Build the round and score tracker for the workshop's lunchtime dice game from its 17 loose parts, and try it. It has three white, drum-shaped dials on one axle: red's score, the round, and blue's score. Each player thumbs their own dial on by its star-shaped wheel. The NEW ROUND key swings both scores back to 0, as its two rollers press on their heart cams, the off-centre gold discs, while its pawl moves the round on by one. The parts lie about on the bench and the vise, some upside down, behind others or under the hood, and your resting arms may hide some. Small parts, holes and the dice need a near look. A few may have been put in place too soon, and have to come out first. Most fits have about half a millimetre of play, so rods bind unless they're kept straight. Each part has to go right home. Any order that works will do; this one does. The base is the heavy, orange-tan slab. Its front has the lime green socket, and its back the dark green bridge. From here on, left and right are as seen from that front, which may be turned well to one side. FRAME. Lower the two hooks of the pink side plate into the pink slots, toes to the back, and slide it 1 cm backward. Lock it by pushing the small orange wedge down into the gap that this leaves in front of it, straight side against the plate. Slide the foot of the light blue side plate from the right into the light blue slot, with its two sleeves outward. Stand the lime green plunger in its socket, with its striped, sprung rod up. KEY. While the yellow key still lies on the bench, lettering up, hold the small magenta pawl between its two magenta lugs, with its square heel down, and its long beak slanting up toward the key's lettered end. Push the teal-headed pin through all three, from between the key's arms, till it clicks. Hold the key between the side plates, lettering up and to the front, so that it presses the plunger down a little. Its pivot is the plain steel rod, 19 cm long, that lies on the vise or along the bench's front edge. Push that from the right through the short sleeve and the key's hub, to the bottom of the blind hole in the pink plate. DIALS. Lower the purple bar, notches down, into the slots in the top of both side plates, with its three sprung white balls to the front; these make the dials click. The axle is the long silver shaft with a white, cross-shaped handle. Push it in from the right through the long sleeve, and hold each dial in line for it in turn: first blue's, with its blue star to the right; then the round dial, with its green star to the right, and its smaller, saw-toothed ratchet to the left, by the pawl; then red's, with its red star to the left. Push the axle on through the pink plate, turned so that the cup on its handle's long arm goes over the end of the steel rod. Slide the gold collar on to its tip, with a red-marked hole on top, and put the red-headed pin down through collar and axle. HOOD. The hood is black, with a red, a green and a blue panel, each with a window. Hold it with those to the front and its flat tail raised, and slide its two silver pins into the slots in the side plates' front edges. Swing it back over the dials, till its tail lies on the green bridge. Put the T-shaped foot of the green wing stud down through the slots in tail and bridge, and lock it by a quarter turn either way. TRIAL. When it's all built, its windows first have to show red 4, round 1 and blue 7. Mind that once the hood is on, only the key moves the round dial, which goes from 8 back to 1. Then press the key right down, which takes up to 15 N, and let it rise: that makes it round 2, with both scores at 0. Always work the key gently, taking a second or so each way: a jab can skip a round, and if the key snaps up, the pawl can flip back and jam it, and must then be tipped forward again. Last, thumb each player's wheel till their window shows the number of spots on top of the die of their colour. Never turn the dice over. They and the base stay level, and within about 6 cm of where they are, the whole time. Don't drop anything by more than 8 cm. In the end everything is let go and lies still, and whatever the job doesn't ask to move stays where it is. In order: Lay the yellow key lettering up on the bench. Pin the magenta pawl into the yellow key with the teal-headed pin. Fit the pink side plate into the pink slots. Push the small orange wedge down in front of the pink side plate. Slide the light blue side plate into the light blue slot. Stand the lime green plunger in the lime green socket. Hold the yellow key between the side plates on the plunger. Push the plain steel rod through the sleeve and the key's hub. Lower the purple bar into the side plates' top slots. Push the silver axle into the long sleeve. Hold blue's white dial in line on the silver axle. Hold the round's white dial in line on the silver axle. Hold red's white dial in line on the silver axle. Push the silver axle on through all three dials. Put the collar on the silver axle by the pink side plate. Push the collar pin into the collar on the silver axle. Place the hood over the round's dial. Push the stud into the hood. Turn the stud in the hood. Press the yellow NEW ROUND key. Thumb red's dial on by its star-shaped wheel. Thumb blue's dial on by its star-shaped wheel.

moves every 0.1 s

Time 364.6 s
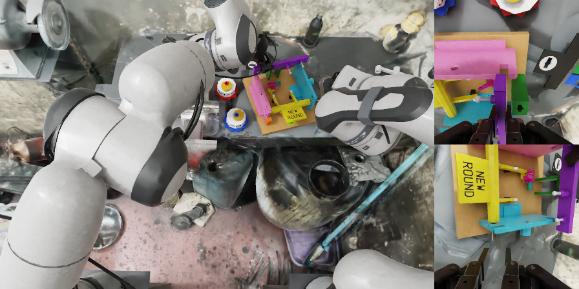C567 R586704374487584553478445581024e598573263 L543704401547587514474498596013e463607291

L498499502
L498498501
L499498499
L499499498
L499500497
L499500497
L499500497
L499500497
L499500497
L499500497
L499500497
L499499498
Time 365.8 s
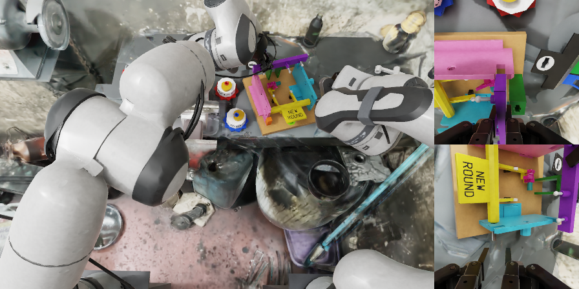C567 R586704374487584553478445581024e598573263 L543704402547587515473498596013e463608291

L499499498
L500498498
L500498498
L500498498
L500498498
L499498498
L499499498
